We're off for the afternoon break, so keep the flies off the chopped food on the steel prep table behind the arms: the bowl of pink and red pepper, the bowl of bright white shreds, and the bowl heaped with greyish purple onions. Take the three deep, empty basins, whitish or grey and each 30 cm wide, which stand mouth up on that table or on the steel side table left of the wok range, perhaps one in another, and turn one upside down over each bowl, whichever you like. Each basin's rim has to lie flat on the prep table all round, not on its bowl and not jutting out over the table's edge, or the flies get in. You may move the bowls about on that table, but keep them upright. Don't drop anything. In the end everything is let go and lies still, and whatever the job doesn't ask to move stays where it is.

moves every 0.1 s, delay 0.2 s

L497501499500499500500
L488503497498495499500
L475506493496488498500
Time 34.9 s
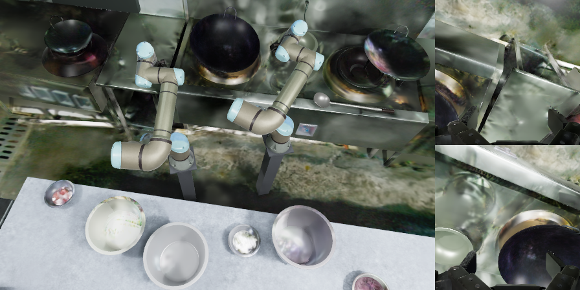C560 R588814593491587548402502478087 L410815556492587548402502480088

L462509489494482497500
L451511483492477497500
L440513476491472496500
L434515467490467494500
L429517457490464493500
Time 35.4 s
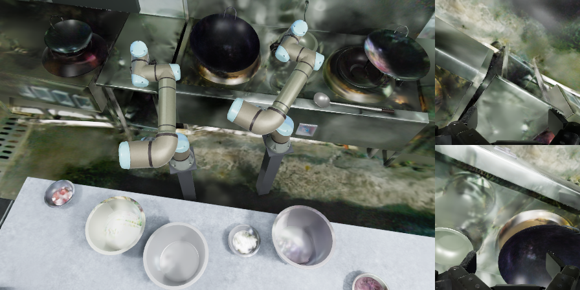C560 R588814593491587548402502478087 L389820548482592534414502448088

L429518447489461492500
L429519438489459492500
L434519430489458491500
L439520422490458490500
L447519417491458490500
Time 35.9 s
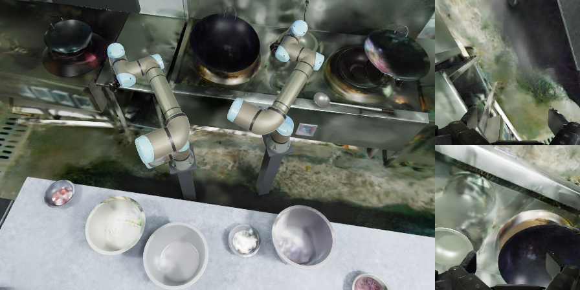C560 R588814593491587548402502478087 L358829521483598505462498408088

L455519414491459490500
L465517415492461490500
L474516417493464490500
L482514424495467491500
L489513433495472492500
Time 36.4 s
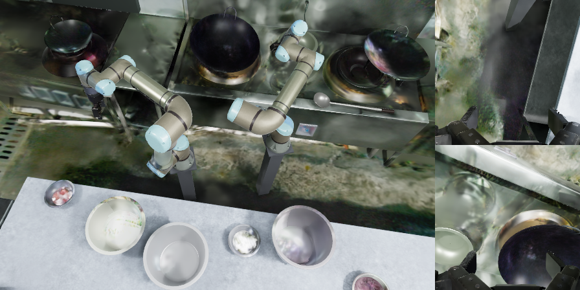C560 R588814593491587548402502478087 L341837482502599487521487403088

L494510445496477494500
L497507459497483495500
L498504475498489497500
L499502489499495499500
L500501498
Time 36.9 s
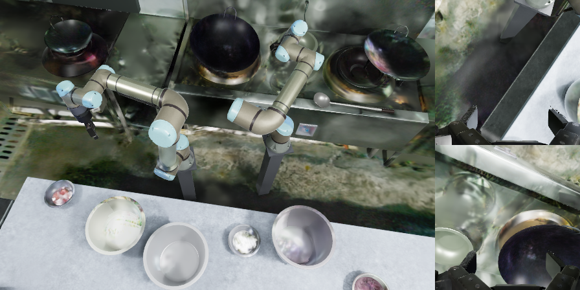C560 R588814593491587548402502478087 L339840462514598485547480414088

hold
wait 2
L497500496500498500500
L488500485500492500500
L476501467500483500500
L465504448499473500500
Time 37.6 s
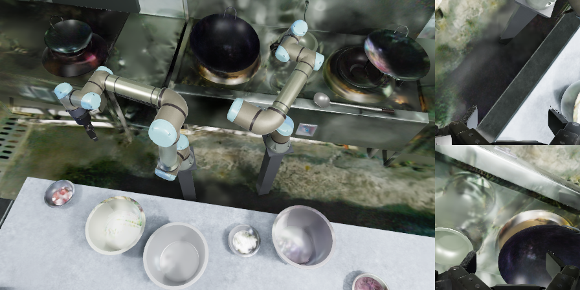C560 R588814593491587548402502478087 L337841458515598485553480418088

L459508428499466499500
L458512408498460499500
L463518389499457499500
L473525373498454499500
L486531363498453499500
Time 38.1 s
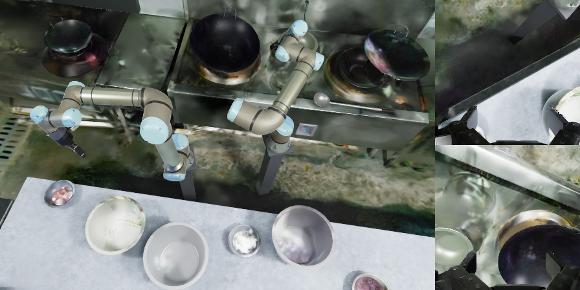C560 R588814593491587548402502478087 L320846419522597494589478461088

L501535359498454498500
L516537363499457498500
L527537375499462498500
L533535394499468498500
L531529420499475498500
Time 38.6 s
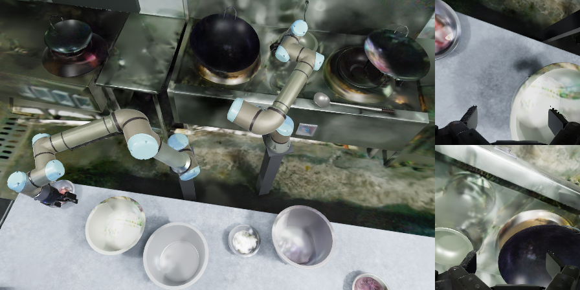C560 R588814593491587548402502478087 L325861359524597508593475526088

L522519450499484499500
L510508478500493500500
L502502494
hold
hold
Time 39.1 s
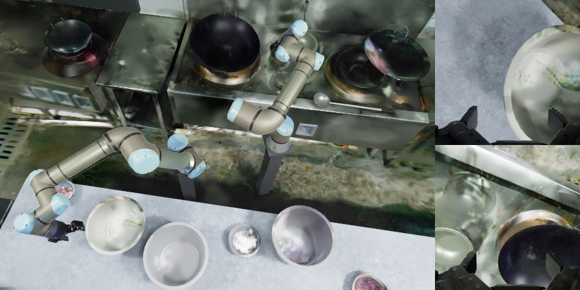C560 R588814593491587548402502478087 L333867342523597511587474543088

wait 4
L501518501
L505556504
L512590510
L515582512
L510544508
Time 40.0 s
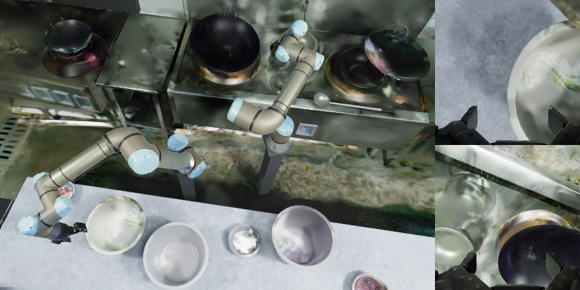C560 R588814593491587548402502478087 L335888343523597512587474543088

L503512503
hold
hold
hold
L500500501500500500460
L500500500500500500460
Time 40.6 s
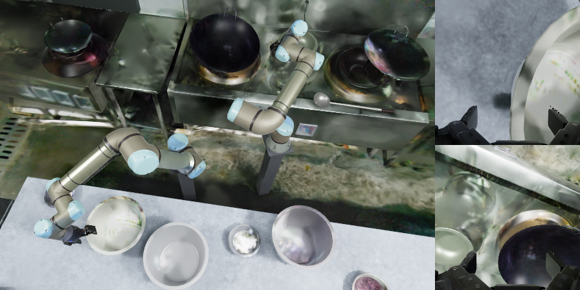C560 R588814593491587548402502478087 L337895345523597512587474543088

L500500500500500500460
L500499500500500500460
L500499500500500500460
L500499500500500500460
L499499499500500500464
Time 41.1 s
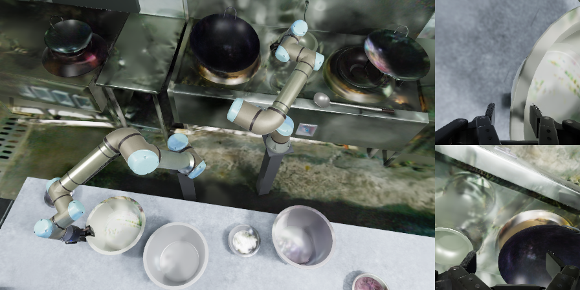C560 R588814593491587548402502478087 L337895345523597512587474543037

L499500499500500500478
L500500500500500500480
L500501500500500500480
L500501500500500500480
hold
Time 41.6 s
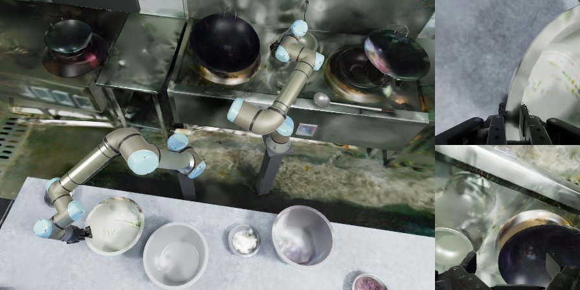C560 R588814593491587548402502478087 L337895345523597512587474543020

hold
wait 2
L499476501
L499452503499500500490
L495437508497499504490
L492440513496497506490
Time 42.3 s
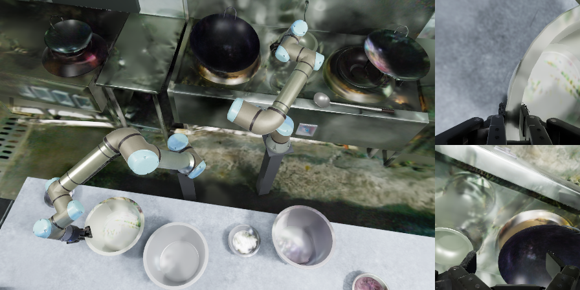C560 R588814593491587548402502478087 L336888345523597512587474543021

L487443522495495510490
L484443527494493512490
L481445532492492515490
L480448533491491516490
L480452535490491516490
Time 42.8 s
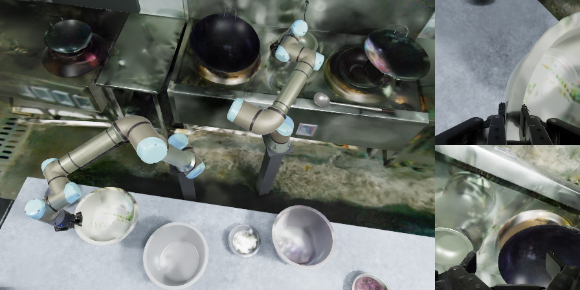C560 R588814593491587548402502478087 L329860356505600503585494553020

L480454535490491515490
L479456536489491515490
L479456537488490516490
L479458536487490515490
L481460534488491514490
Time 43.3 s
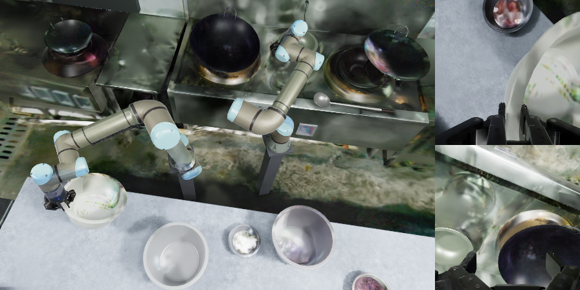C560 R588814593491587548402502478087 L319839372482597484574524563020

L484467528490493511490
L487473523492494509490
L489477520492495508490
L489477519492495508490
L487471525490494509490
